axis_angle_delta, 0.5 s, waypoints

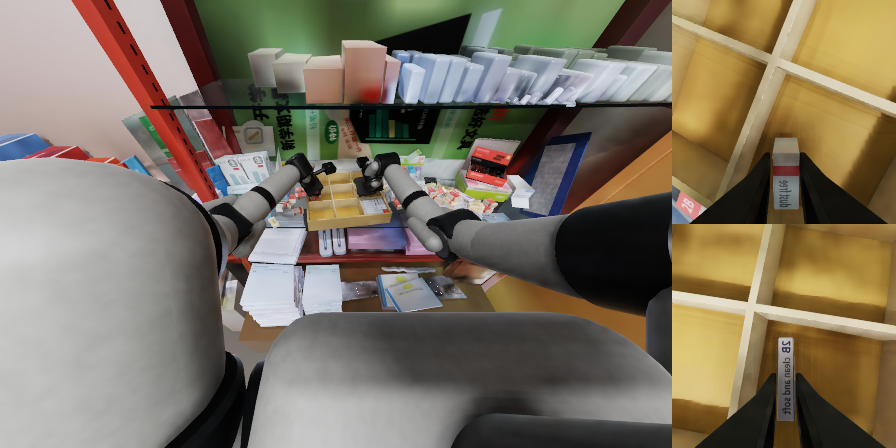R 699 -46 37, 55 19 -82, 30 -95 -2, 13. L 691 140 42, 43 -22 -88, -82 -50 -28, 19. Base. Camera 63 60 512, 69 0 -72, 0 -100 0

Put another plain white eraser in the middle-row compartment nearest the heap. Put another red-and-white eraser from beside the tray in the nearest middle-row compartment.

right position: 0.1 0.1 0.2; rotation: -0.24 -0.75 0.61 0.4; gripper: 1.7
left position: 0.0 0.0 0.0; gripper: 2.3
base: 0.0 0.0 0.0
